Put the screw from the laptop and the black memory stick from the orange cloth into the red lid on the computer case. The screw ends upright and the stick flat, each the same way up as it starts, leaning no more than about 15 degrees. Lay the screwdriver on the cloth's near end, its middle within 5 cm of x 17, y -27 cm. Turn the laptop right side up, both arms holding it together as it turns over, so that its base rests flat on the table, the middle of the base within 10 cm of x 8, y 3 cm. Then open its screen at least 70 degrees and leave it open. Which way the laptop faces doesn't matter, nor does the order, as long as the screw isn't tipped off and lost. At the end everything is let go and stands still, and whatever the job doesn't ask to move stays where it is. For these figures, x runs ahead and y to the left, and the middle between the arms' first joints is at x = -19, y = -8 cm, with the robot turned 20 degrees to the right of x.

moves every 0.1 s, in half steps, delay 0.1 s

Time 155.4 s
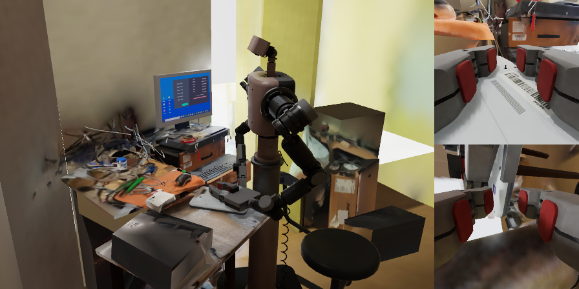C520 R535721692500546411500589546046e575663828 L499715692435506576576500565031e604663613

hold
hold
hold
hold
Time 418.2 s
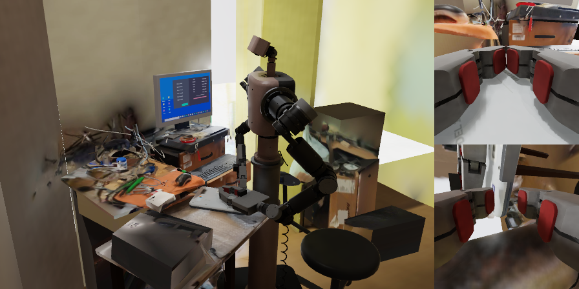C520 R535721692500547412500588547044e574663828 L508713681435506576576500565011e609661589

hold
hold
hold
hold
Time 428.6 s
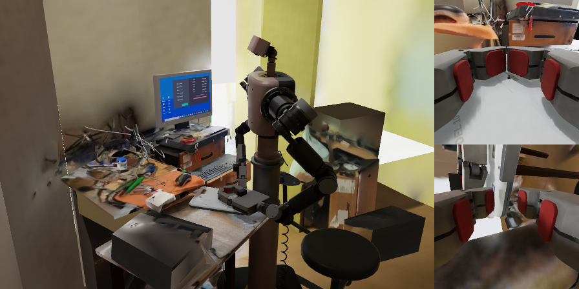C520 R535721692500547412500588547044e574663828 L508713681435506576576500565000e609661589

hold
hold
hold
hold
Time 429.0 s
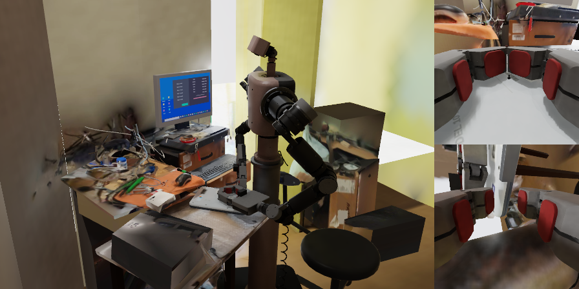C520 R535721692500547412500588547044e574663828 L508713681435506576576500565000e609661589

hold
hold
hold
hold
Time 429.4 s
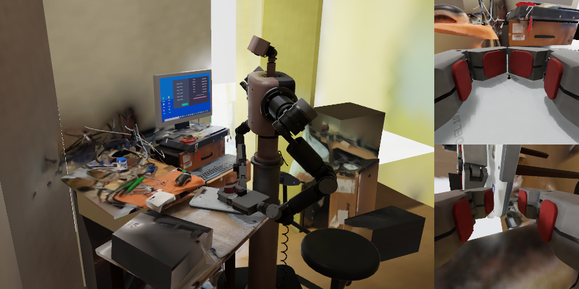C520 R535721692500547412500588547044e574663828 L508713681435506576576500565000e609661589

hold
hold
L500500500500500500520
L500500500500498502520
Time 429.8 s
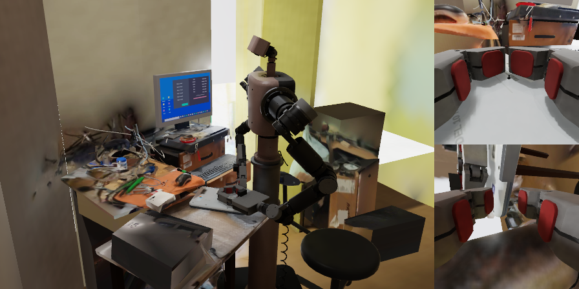C520 R535721692500547412500588547045e574663828 L508713681435506576576500565007e609661589

L504502496500498502507
L507504493
L507506491
L507504493
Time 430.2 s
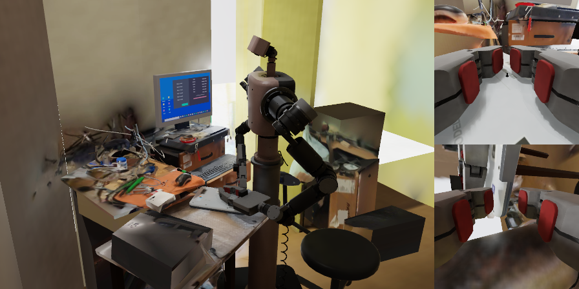C520 R535721692500547412500588547045e574663828 L509714680435506576576500565019e609661590

L507502493
L507502495
L505502494
L505502494
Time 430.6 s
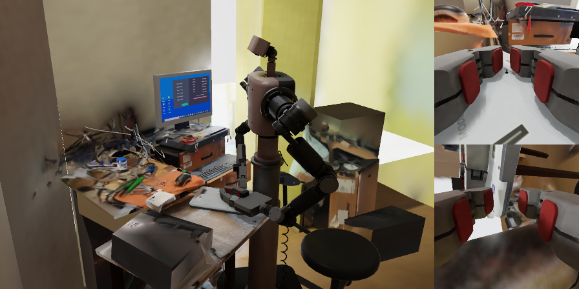C520 R535721692500547412500588547047e574663828 L510714679435506576576500565020e610661590

L505500494
L505500494
L504500498
L502500498
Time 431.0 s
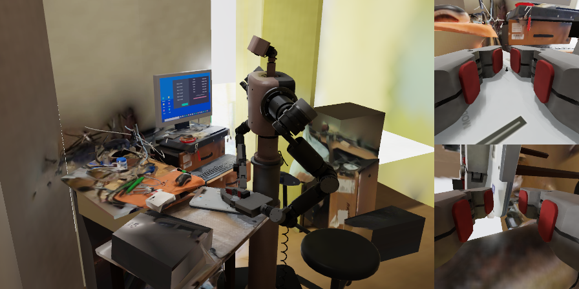C520 R535721692500547412500588547047e574663828 L511714678435506576576500565020e610660589

L502500496
L504502496e503500512
L504502496e503500512
L502500496
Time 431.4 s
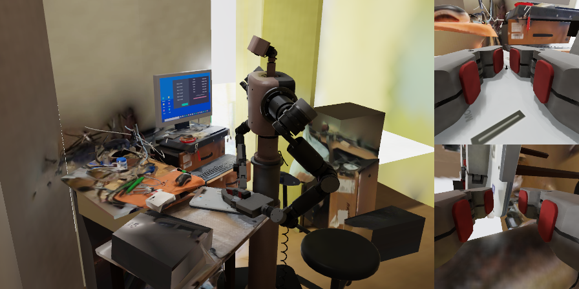C520 R535721692500547412500588547046e574663828 L512715677435506576576500565019e611660590

L502500496
L502500496
L502500496
hold
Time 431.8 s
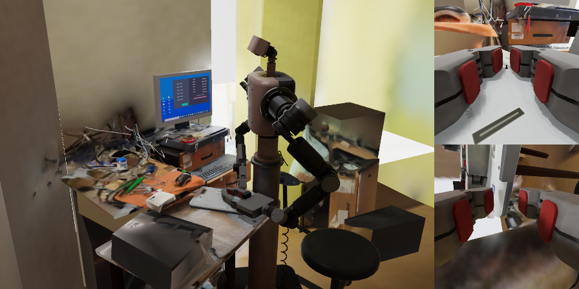C520 R535721692500547412500588547046e574663828 L512715677435506576576500565020e611660590

L502502500
L500504500
hold
hold
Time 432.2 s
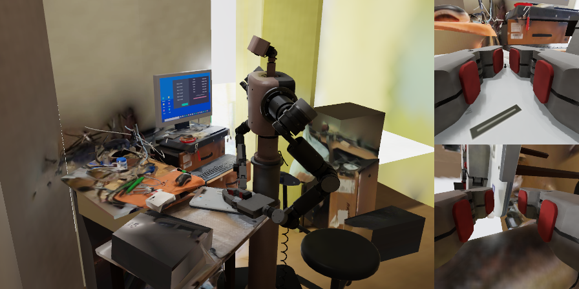C520 R535721692500547412500588547045e574663828 L513715677435505576576500565019e611660590

hold
hold
hold
hold
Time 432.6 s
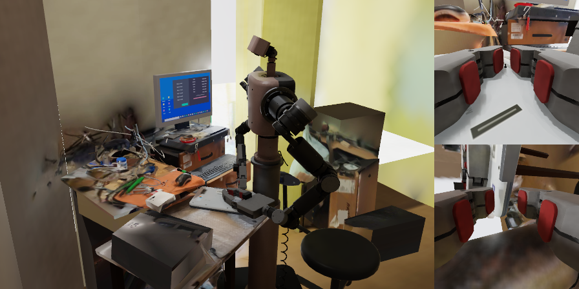C520 R535721692500547412500588547045e574663828 L513715677435505576576500565020e611660590

hold
hold
hold
hold
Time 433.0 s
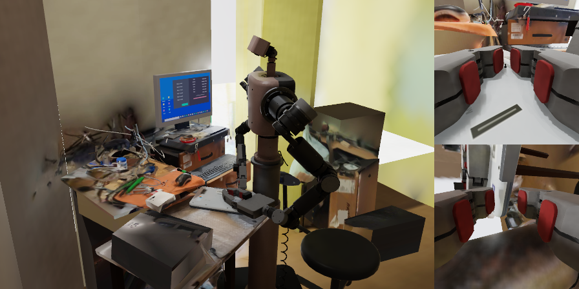C520 R535721692500547412500588547043e574663828 L513715677435505576576500565020e611660590

hold
hold
hold
hold
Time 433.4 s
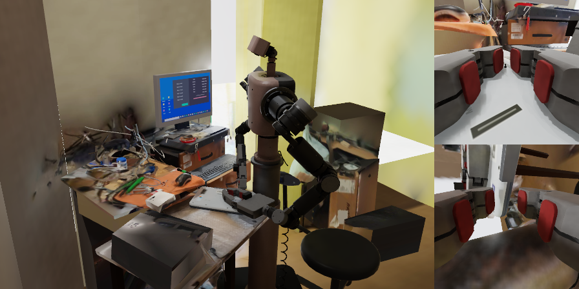C520 R535721692500547412500588547044e574663828 L513715677435505576576500565020e611660590

hold
hold
hold
hold
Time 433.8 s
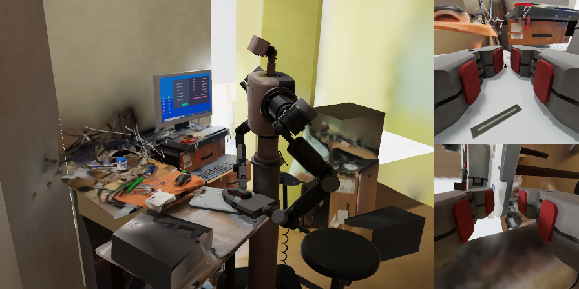C520 R535721692500547412500588547044e574663828 L513715677435505576576500565020e611660590

hold
hold
hold
hold
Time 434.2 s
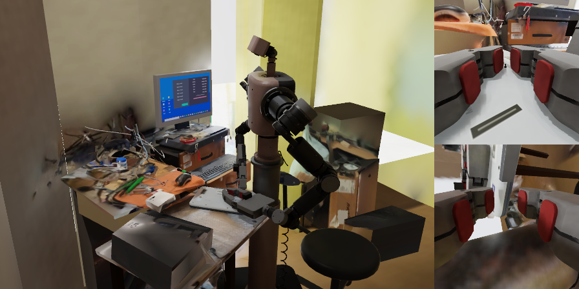C520 R535721692500547412500588547044e574663828 L513715677435505576576500565020e611660590

hold
hold
hold
hold
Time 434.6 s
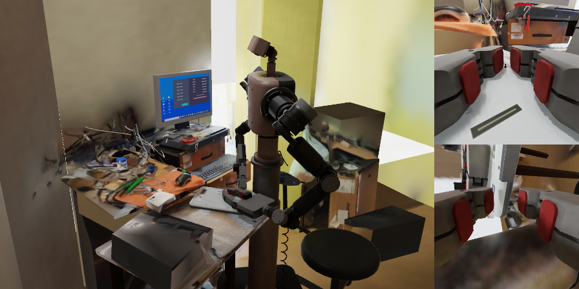C520 R535721692500547412500588547045e574663828 L513715677435505576576500565020e611660590

hold
hold
hold
hold
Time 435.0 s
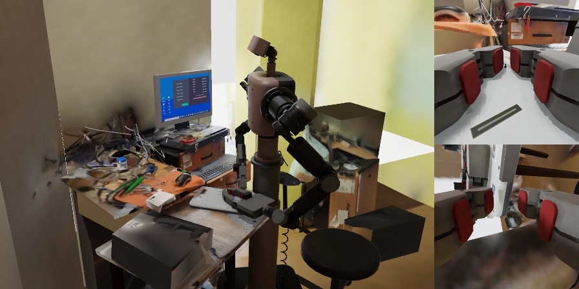C520 R535721692500547412500588547045e574663828 L513715677435505576576500565020e611660590

hold
hold
hold
hold
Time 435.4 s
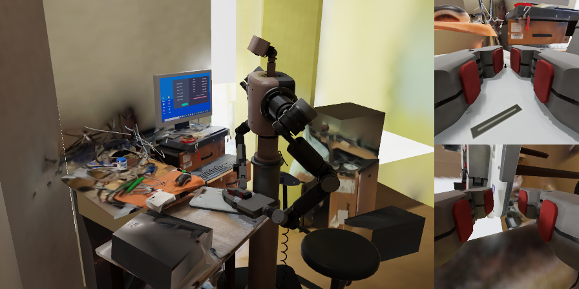C520 R535721692500547412500588547045e574663828 L513715677435505576576500565020e611660590

hold
hold
hold
hold
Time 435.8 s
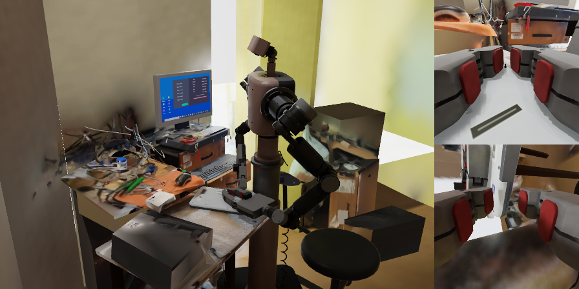C520 R535721692500547412500588547046e574663828 L513715677435505576576500565020e611660590

hold
hold
hold
hold
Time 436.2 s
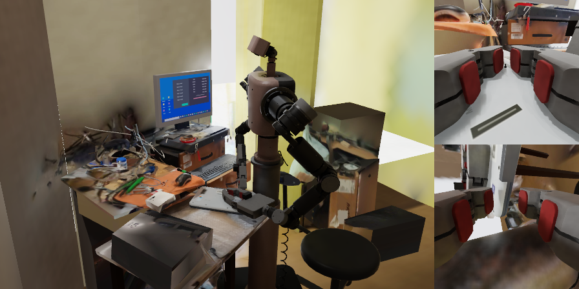C520 R535721692500547412500588547047e574663828 L513715677435505576576500565020e611660590

hold
hold
hold
hold
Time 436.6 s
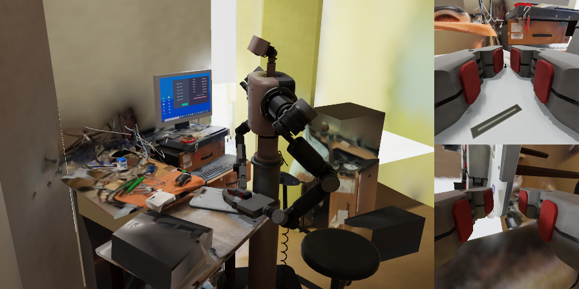C520 R535721692500547412500588547046e574663828 L513715677435505576576500565020e611660590

hold
hold
hold
hold
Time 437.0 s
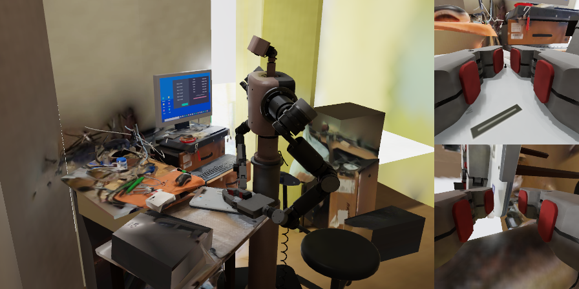C520 R535721692500547412500588547046e574663828 L513715677435505576576500565020e611660590

hold
hold
hold
hold
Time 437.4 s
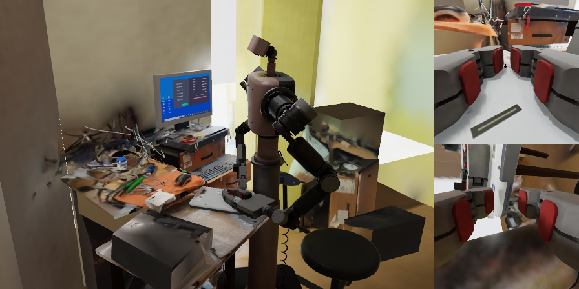C520 R535721692500547412500588547046e574663828 L513715677435505576576500565020e611660590

hold
hold
hold
hold
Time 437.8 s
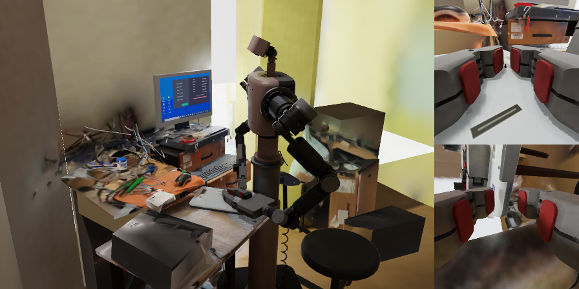C520 R535721692500547412500588547045e574663828 L513715677435505576576500565020e611660590

hold
hold
hold
hold
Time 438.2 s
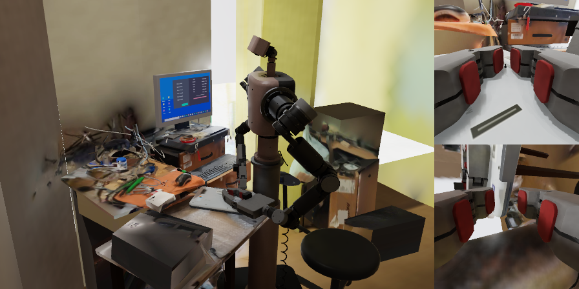C520 R535721692500547412500588547045e574663828 L513715677435505576576500565020e611660590

hold
hold
L498500502
L496498504
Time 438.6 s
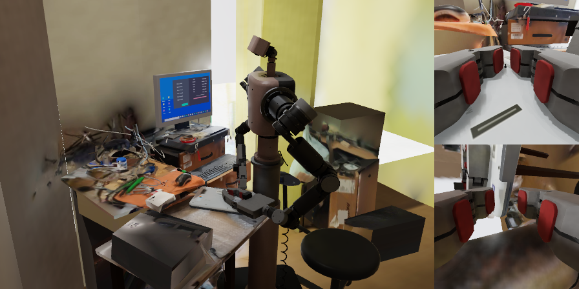C520 R535721692500547412500588547043e574663828 L513715677435505576576500565020e611660590

L496498504
hold
hold
L500502500
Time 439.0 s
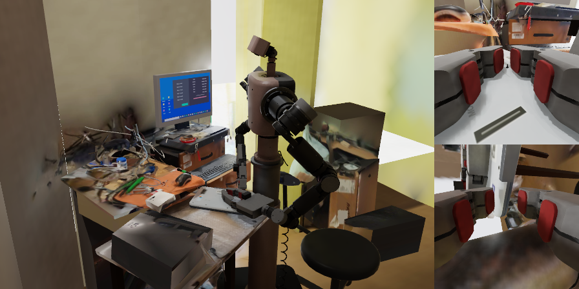C520 R535721692500547412500588547044e574663828 L512715677435506576576501565020e611660590

hold
hold
hold
hold
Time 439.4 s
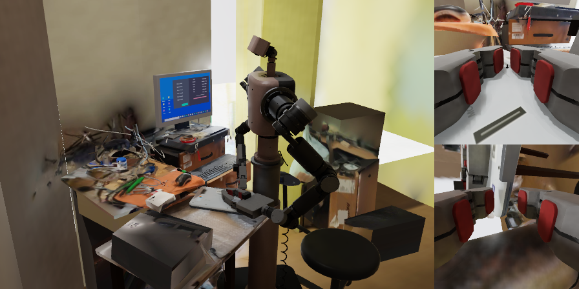C520 R535721692500547412500588547044e574663828 L512715677435505576576501565020e611660590

hold
hold
hold
hold
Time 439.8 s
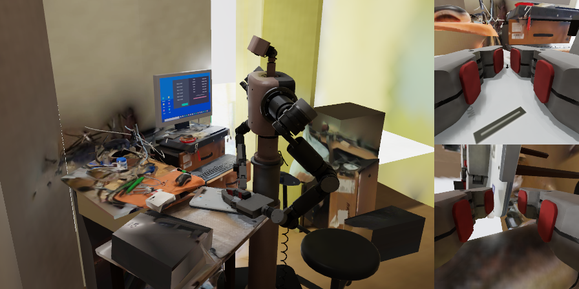C520 R535721692500547412500588547045e574663828 L512715677435505576576501565020e611660590

hold
hold
hold
hold
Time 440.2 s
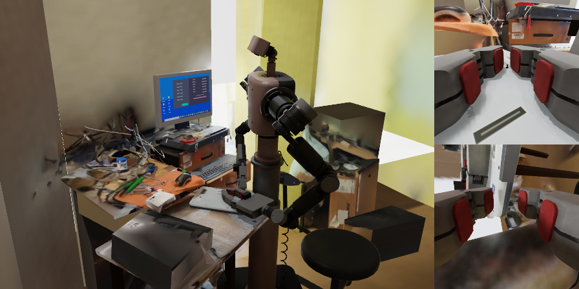C520 R535721692500547412500588547046e574663828 L512715677435505576576501565020e611660590

hold
hold
hold
hold
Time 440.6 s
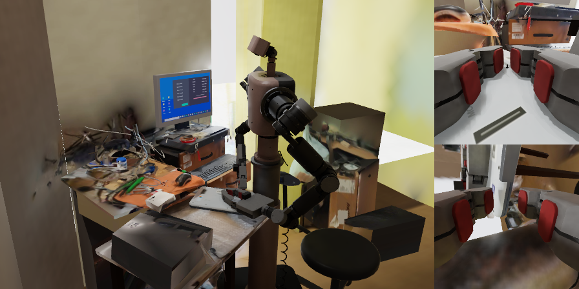C520 R535721692500547412500588547045e574663828 L512715677435505576576501565020e611660590

hold
hold
hold
hold
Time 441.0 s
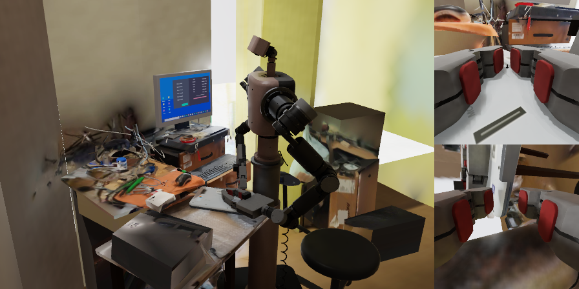C520 R535721692500547412500588547047e574663828 L512715677435505576576501565020e611660590

hold
hold
hold
hold
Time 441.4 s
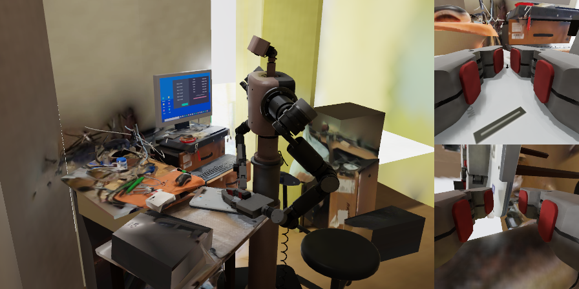C520 R535721692500547412500588547046e574663828 L512715677435505576576501565020e611660590

hold
hold
hold
hold
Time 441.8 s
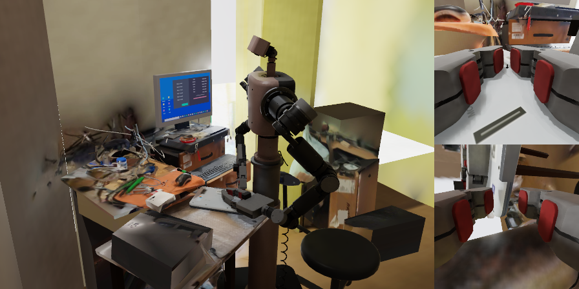C520 R535721692500547412500588547046e574663828 L512715677435505576576501565020e611660590

hold
hold
hold
hold
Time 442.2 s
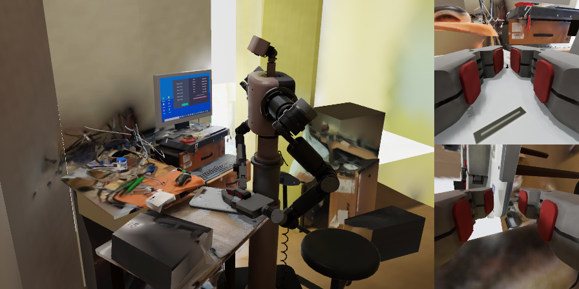C520 R535721692500547412500588547046e574663828 L512715677435505576576501565020e611660590

hold
hold
hold
hold
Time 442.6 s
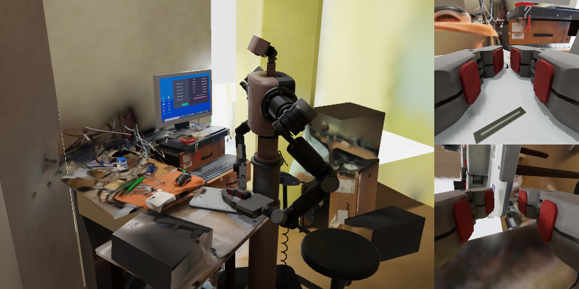C520 R535721692500547412500588547046e574663828 L512715677435505576576501565020e611660590

hold
hold
hold
hold
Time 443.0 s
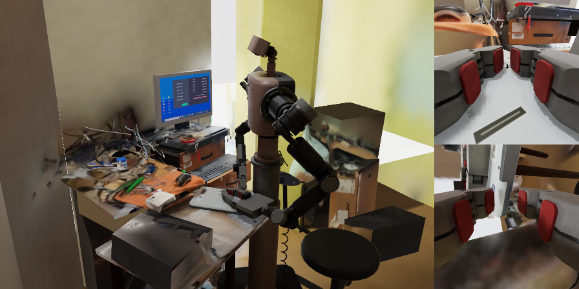C520 R535721692500547412500588547045e574663828 L512715677435505576576501565020e611660590

hold
hold
hold
hold
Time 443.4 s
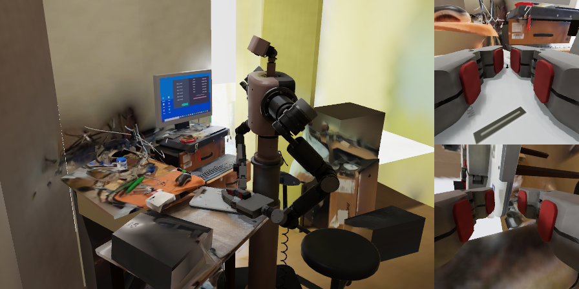C520 R535721692500547412500588547045e574663828 L512715677435505576576501565020e611660590

hold
hold
hold
hold
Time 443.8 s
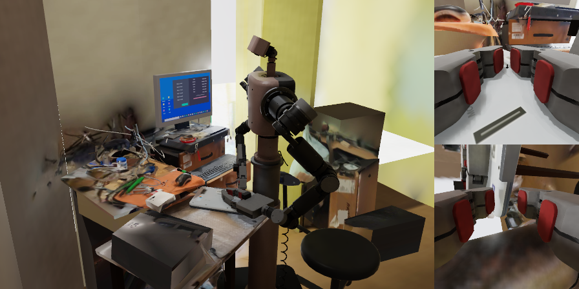C520 R535721692500547412500588547044e574663828 L512715677435505576576501565020e611660590

hold
hold
hold
hold
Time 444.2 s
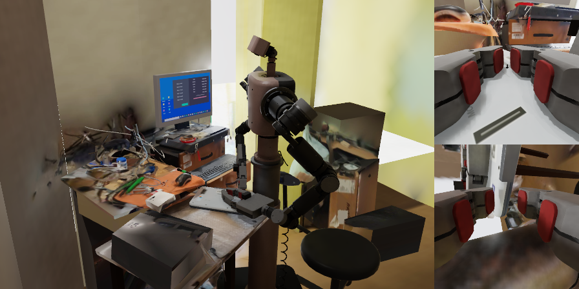C520 R535721692500547412500588547044e574663828 L512715677435505576576501565020e611660590

hold
hold
hold
hold
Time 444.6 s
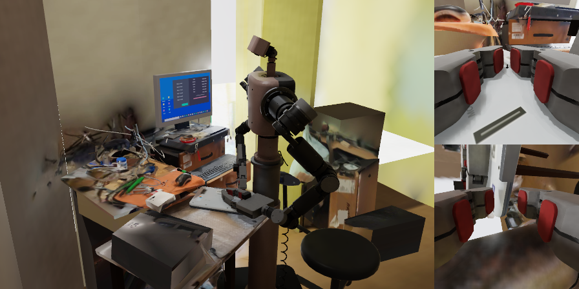C520 R535721692500547412500588547044e574663828 L512715677435505576576501565020e611660590

L500500500502500500493
L500500500502500500493
hold
hold
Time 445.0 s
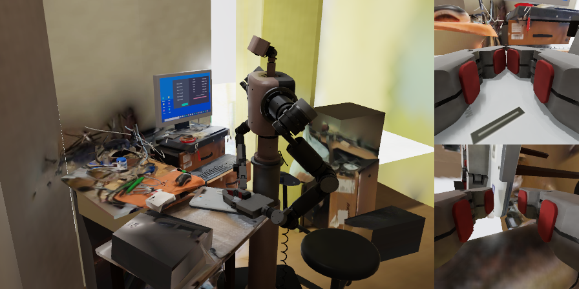C520 R535721692500547412500588547044e574663828 L512715677435505576576500565011e610660591

hold
hold
hold
hold
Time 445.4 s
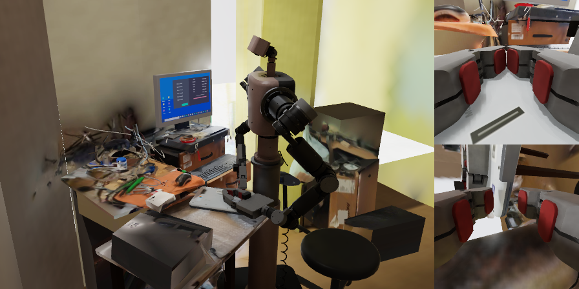C520 R535721692500547412500588547045e574663828 L512715677435505576576500565012e610660591

hold
hold
hold
hold
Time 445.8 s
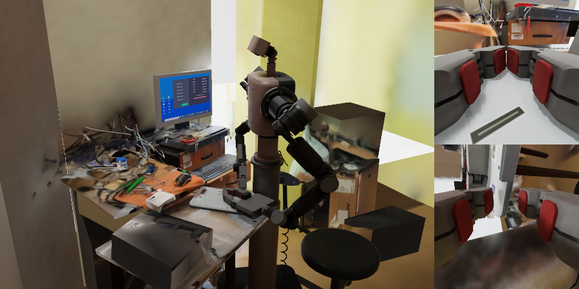C520 R535721692500547412500588547046e574663828 L512715677435505576576500565012e610660591

hold
hold
hold
hold
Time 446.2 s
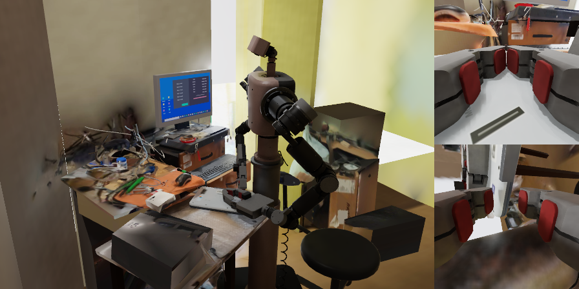C520 R535721692500547412500588547046e574663828 L512715677435505576576500565012e610660591

hold
hold
hold
hold
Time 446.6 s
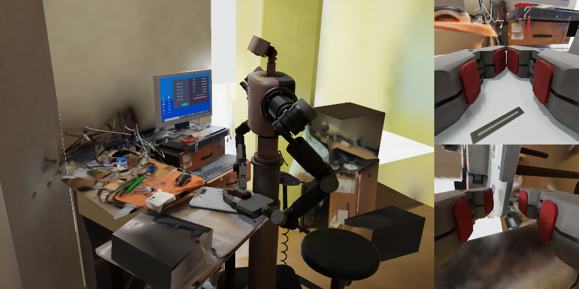C520 R535721692500547412500588547047e574663828 L512715677435505576576500565012e610660591

hold
hold
hold
hold
